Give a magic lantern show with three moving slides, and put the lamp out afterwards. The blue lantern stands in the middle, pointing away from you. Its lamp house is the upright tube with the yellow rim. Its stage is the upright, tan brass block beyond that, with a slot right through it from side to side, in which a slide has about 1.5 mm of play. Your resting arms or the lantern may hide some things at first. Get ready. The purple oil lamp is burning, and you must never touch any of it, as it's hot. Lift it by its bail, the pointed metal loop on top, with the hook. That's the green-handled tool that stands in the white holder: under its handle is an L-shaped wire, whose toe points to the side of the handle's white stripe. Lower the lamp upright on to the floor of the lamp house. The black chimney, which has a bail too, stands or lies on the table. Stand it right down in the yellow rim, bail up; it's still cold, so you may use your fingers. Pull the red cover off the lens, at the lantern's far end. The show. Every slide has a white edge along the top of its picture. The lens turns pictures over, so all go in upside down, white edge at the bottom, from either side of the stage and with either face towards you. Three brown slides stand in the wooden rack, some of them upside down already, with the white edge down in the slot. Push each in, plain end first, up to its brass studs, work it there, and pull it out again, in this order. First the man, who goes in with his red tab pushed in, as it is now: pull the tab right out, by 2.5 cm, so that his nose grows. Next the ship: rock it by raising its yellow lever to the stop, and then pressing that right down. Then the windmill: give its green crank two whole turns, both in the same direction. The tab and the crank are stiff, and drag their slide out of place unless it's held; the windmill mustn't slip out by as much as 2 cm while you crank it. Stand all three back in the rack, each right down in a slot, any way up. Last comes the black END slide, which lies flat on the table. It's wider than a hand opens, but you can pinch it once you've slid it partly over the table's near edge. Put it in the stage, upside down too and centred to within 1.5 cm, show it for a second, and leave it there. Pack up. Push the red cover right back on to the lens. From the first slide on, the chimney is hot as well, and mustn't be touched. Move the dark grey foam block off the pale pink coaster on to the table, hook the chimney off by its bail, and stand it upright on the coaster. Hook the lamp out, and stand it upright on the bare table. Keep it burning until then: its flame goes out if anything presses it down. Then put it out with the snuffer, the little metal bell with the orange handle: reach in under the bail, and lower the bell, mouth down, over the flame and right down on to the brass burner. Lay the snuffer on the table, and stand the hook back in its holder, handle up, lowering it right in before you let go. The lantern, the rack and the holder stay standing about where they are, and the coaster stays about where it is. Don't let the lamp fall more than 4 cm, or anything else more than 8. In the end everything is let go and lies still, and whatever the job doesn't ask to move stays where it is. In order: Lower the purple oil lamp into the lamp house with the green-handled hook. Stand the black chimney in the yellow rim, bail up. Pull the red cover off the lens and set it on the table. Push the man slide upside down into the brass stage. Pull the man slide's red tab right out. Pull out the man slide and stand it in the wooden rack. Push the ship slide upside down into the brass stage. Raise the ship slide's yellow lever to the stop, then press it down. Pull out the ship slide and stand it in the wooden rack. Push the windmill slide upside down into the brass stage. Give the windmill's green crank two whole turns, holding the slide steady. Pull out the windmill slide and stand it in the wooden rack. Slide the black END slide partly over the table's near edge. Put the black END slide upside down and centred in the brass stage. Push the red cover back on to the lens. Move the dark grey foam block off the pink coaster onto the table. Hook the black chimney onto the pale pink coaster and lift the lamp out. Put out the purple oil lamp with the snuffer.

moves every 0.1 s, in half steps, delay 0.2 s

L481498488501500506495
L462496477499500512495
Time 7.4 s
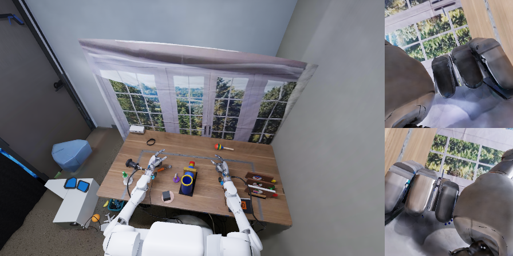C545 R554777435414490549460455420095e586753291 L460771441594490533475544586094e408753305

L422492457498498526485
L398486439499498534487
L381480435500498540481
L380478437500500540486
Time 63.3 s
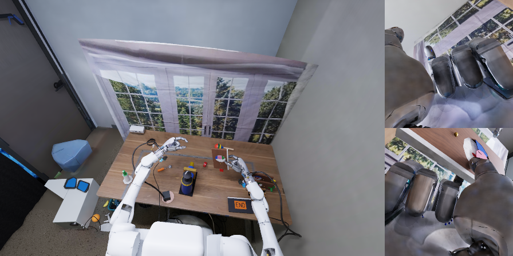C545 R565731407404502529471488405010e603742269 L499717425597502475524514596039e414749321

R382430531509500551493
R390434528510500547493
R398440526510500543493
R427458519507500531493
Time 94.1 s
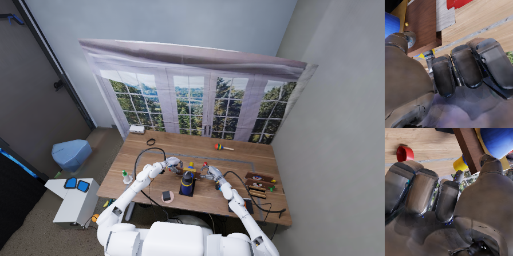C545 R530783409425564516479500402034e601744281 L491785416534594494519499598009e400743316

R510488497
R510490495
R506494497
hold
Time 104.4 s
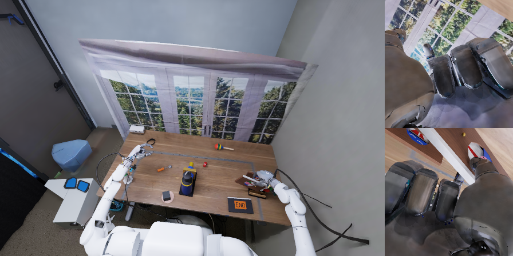C545 R622765382485599503477500403010e620711257 L438741431591534524474500597031e389741298

R576572497491500465493
R552552499494500476493
R532532499497498486493
R516514503497500492493
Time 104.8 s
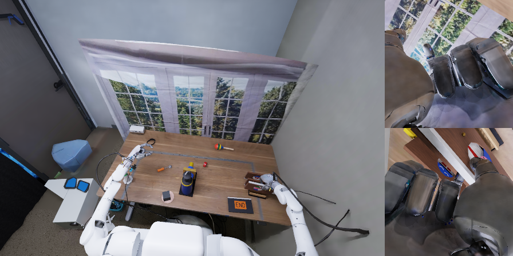C545 R639779381512599498477500403010e621709261 L438741431591534524474500597031e389741298

R504504502
Re498508500
Re498510500
hold
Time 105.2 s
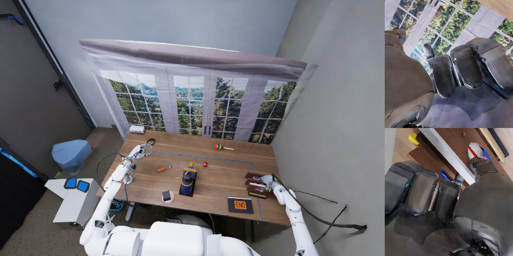C545 R642782381517599496477500403010e621708262 L438741431591534524474500597031e389741298

hold
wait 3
R500506500502500500493
R500512500504502500493
R500514498
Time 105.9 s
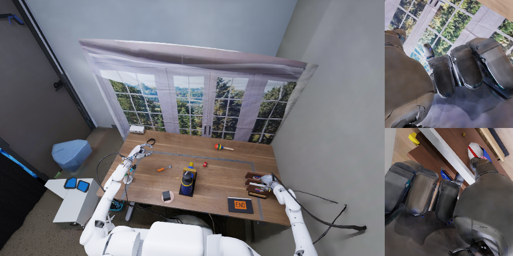C545 R642782381517599496477500403010e621709262 L438741431591534524474500597031e389741298

R498514498
R500514498502502502493
R500516498e493520495
R502518498e494520497
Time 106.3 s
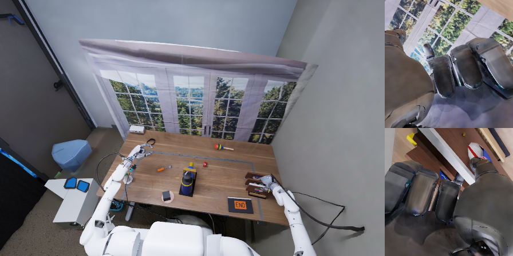C545 R642785381517599498476502403010e621710261 L438741431591534524474500597031e389741298

R500516500
R500512502
R500514500
R502514500
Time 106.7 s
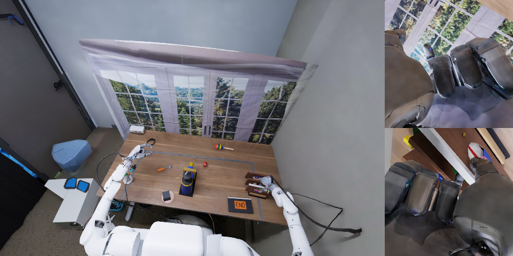C545 R642788381516599498476502403010e620713261 L438741431591534524474500597031e389741298

R502512500
R502514498
R502516498
R502514498
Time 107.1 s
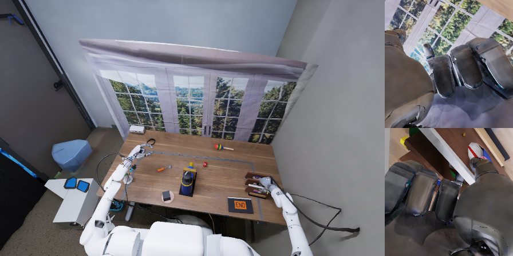C545 R641790381516599498476502403010e620713262 L438741431591534524474500597031e389741298

R502516500
R502516500
R502514500
R502508500
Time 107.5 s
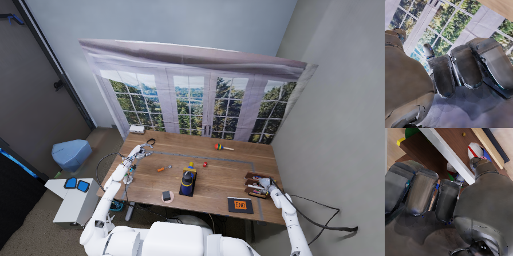C545 R642793381516599498476502403010e620714262 L438741431591534524474500597031e389741298

R502506496e496510496
R500500500
hold
hold
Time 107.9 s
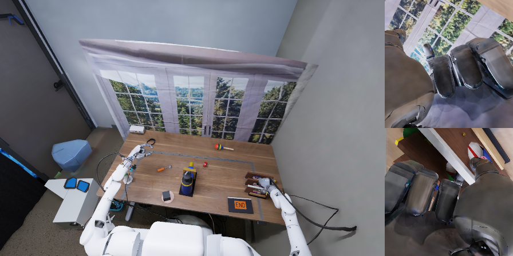C545 R641793382516599499476503403010e620715262 L438741431591534524474500597031e389741298

hold
hold
R500502500500500500514
R500502498500500500509
R500500498500500500505
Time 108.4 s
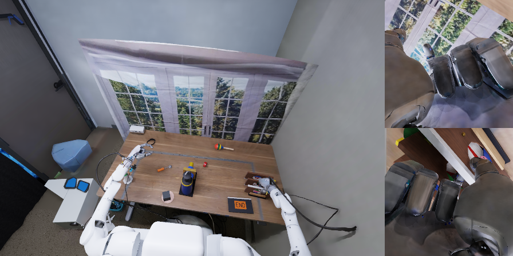C545 R641793382516599498476502403010e619715263 L438741431591534524474500597031e389741298

hold
hold
hold
R500502498500500500515
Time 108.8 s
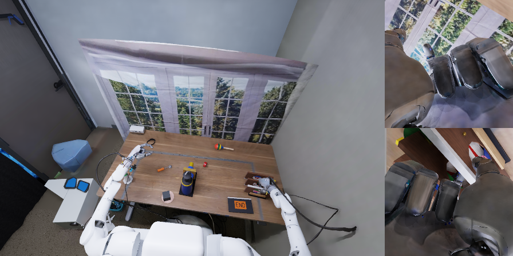C545 R641793382516599498476502403015e619715262 L438741431591534524474500597031e389741298

R500502500500500500515
R500500500500500500509
hold
hold
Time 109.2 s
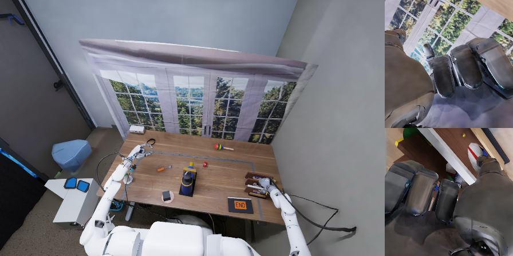C545 R641794381516599498476502403028e619715262 L438741431591534524474500597031e389741298

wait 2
R498482502
R494466503
R493442507
R495430511500498500500
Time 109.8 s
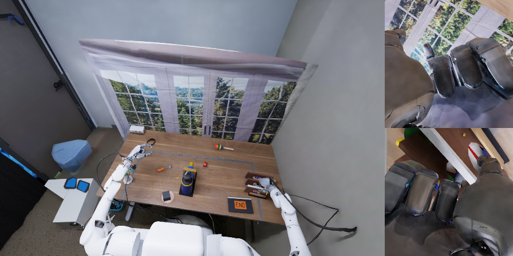C545 R641792381516599498476502403029e620715262 L438741431591534524474500597031e389741298

R517434535494492503500
R538446559490490503500
R571468576494496499500
R584496579e499498625
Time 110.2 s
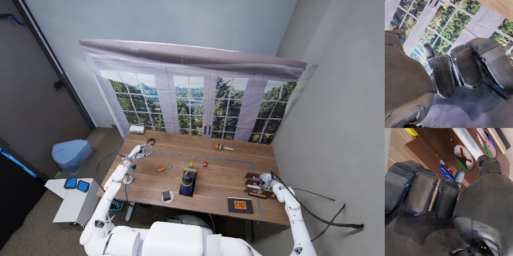C545 R641780386514599496480499402029e621710267 L438741431591534524474500597031e389741298

R594522566498504496500e483550616
R586528580504506498500e472558631
R561514577508504499500e472536615
R542506560508504499500e478514590
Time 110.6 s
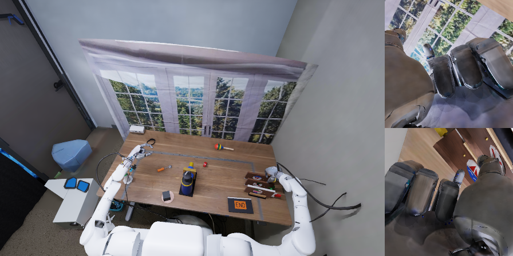C545 R656780397516598494480497402029e622707286 L438741431591534524474500597031e389741298

R519496532
R507494511
hold
hold
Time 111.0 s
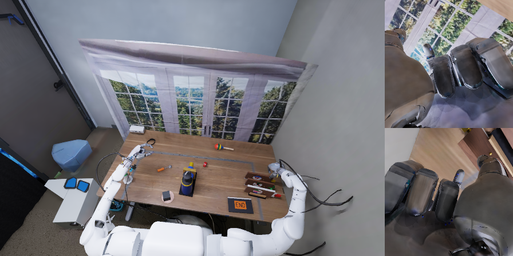C545 R663782406517598497478501403029e619711300 L438741431591534524474500597031e389741298

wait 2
R504528498
R508554497
R508562495
R508552497
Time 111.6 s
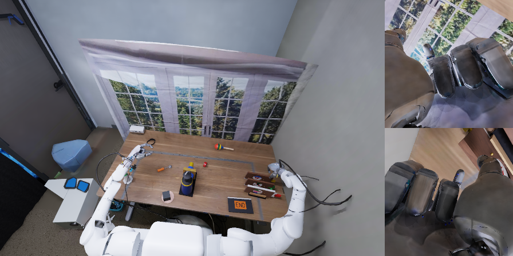C545 R664785406517598497478501402029e618712301 L438741431591534524474500597031e389741298

R506526499500502502470
R502508500500500502470
R502496502500500500493
R500498500500500500493
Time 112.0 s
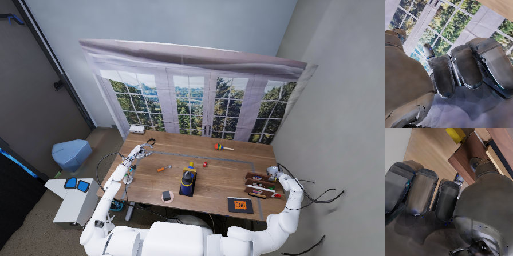C545 R665794406517599497478501402010e616714306 L438741431591534524474500597031e389741298

R500498500500500500493
R500476498
R502454498
R504440500
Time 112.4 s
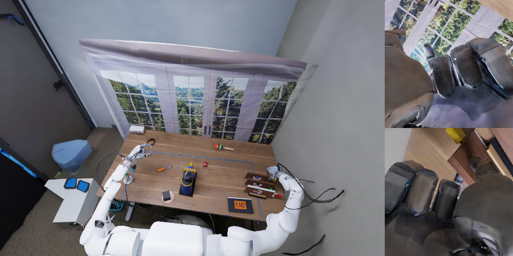C545 R664793406516599497478500402010e616713306 L438741431591534524474500597031e389741298

R502440502
R500464502
R502486502
hold
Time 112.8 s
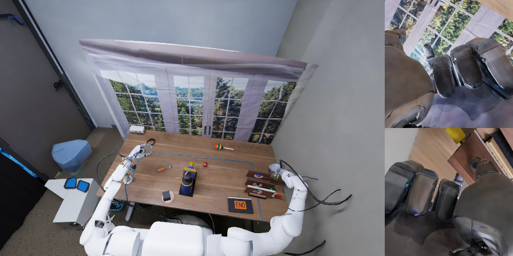C545 R665783406516599497478500402010e618711302 L438741431591534524474500597031e389741298

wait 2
R484490503
R467482509500500502493
R429470519501498506493
R404466525501498508493
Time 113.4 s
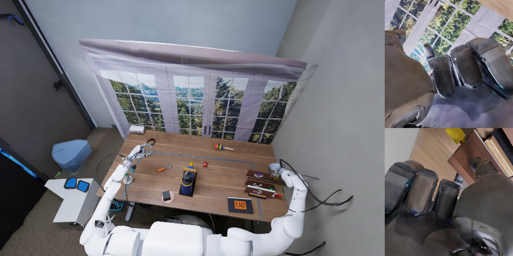C545 R663781406516599496478500403010e619711300 L438741431591534524474500597031e389741298

R382472529503496508493
R376484528503498508493
R374502524501498506493
R369512520501496506493
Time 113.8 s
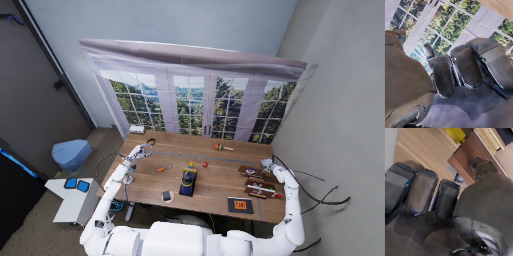C545 R644776411511599497477500403010e619714294 L438741431591534524474500597031e389741298

R369518512503496506493
R370520506502496504493
R371526496502496504493
R370528488
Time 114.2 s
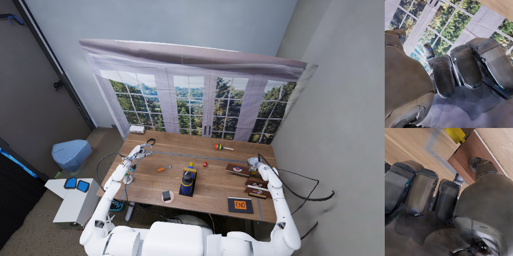C545 R620778415507600498478500402010e617720290 L438741431591534524474500597031e389741298

R371530476
R371528470
R372526462502498502493
R373524455
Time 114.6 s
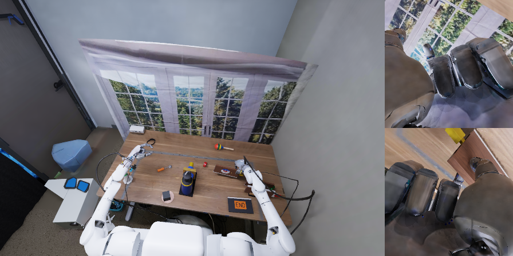C545 R596783412506600500478501402010e614728287 L438741431591534524474500597031e389741298

R383520453
R395516455
R427510469
R450508479
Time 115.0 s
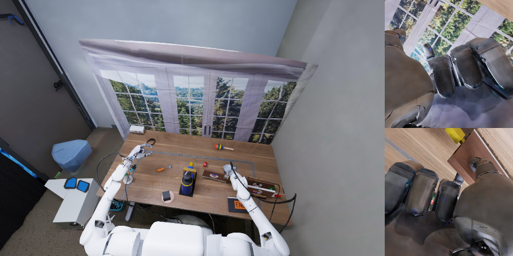C545 R574787404506600501478502402010e609735284 L438741431591534524474500597031e389741298

R479502490
R489500495
hold
hold
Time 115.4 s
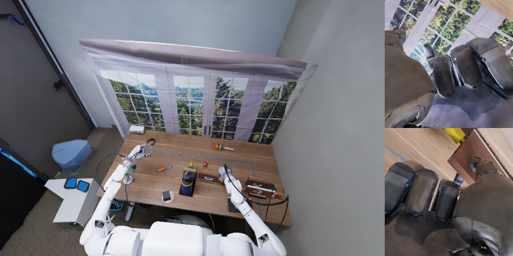C545 R566788401506600500479502402010e607738283 L438741431591534524474500597031e389741298

hold
R492500501502500502493
R488500501
R486500499
R486500501
R484498505
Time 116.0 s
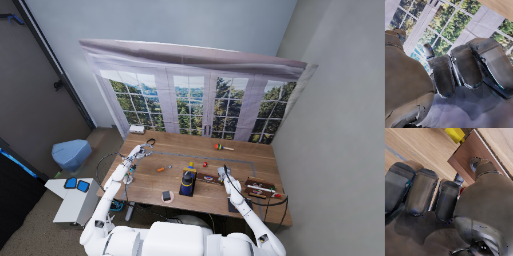C545 R564788401505600501479502402010e606739283 L438741431591534524474500597031e389741298

R484498505
R486500503
R486504503
R488504503
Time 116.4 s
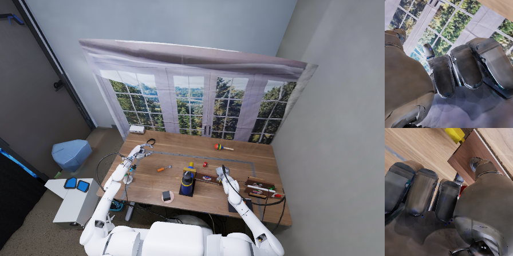C545 R562789401505600501479502402010e605740284 L438741431591534524474500597031e389741298

R488506503
R486510501502500500493
R488508501502502500493
R490502499
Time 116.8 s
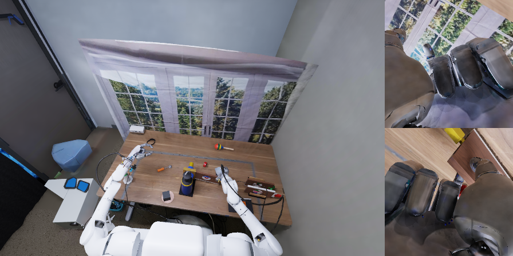C545 R560789402505600502479503402010e604741285 L438741431591534524474500597031e389741298

R488496501500502498493
R490494503
R488492503500498498493
R490488505
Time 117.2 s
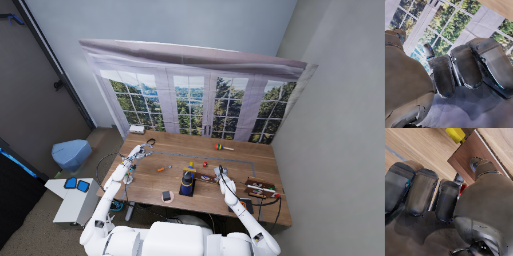C545 R559790402506600502477504403010e603742285 L438741431591534524474500597031e389741298

R488488505500498496493
R488488505500500496493
R486486505500500496493
R486488505500500496493
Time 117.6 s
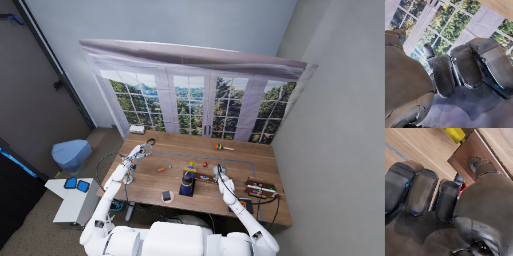C545 R557788402509600502478503403010e602742288 L438741431591534524474500597031e389741298

R486486505500500496493
R486486505499500494493
R488486505
R490492505
